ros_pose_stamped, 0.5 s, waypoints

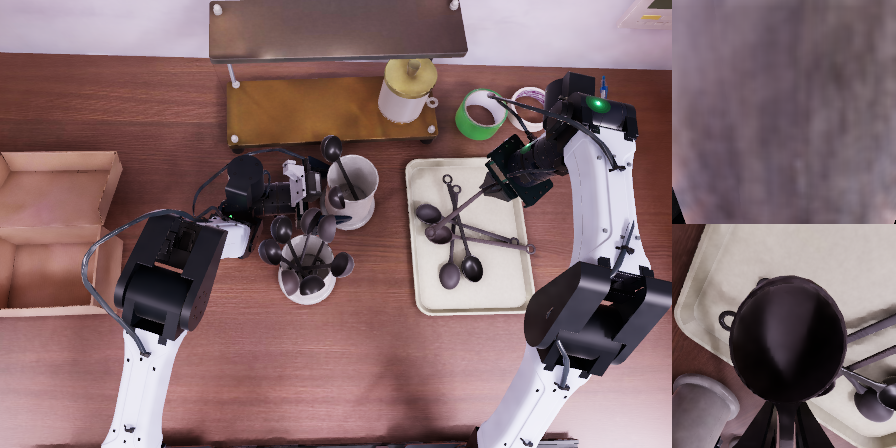R 443 -297 119, 3 28 -96, -77 -60 -20, 12. L 451 -56 49, 9 -99 -6, -100 -9 0, 84. Camera 150 2 864, 29 -5 -96, -1 -100 5
right_pose: {position: {x: 0.4432, y: -0.2973, z: 0.1194}, orientation: {x: -0.894, y: 0.426, z: 0.044, w: 0.134}}
right_gripper: {position: 0.0116}
left_pose: {position: {x: 0.4512, y: -0.0556, z: 0.0495}, orientation: {x: 0.536, y: -0.491, z: 0.506, w: 0.464}}
left_gripper: {position: 0.0839}

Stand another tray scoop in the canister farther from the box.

right_pose: {position: {x: 0.4442, y: -0.2495, z: 0.1654}, orientation: {x: -0.951, y: 0.129, z: -0.038, w: 0.279}}
right_gripper: {position: 0.0000}
left_pose: {position: {x: 0.4509, y: -0.0556, z: 0.0494}, orientation: {x: 0.536, y: -0.491, z: 0.506, w: 0.465}}
left_gripper: {position: 0.0700}
